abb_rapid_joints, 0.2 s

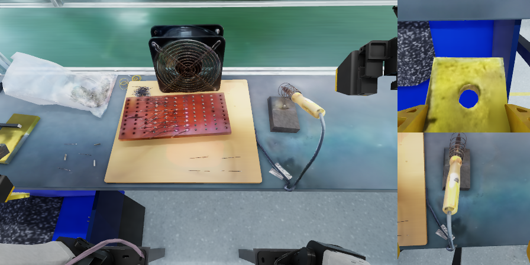R joints -13 77 98 -83 -5 -10, 275 -280 311, 49 -3 -87, -4 -100 1, 94. L joints 57 94 71 -70 -4 58, 137 469 102, -9 0 -100, 0 -100 0, 53. Camera 51 -1 553, 48 2 -88, 1 -100 -1
T_ROB_R: MoveAbsJ [-13.4,76.5,98.2,-83.1,-4.6,-9.9], vmax, fine, tool0;
T_ROB_R: g_MoveTo 94.0;
T_ROB_L: MoveAbsJ [57.3,94.0,70.8,-69.8,-4.0,57.8], vmax, fine, tool0;
T_ROB_L: g_MoveTo 53.2;

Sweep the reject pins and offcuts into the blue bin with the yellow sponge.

T_ROB_L: MoveAbsJ [49.1,97.8,77.1,-71.9,-3.3,47.3], vmax, fine, tool0;
T_ROB_L: g_MoveTo 13.0;
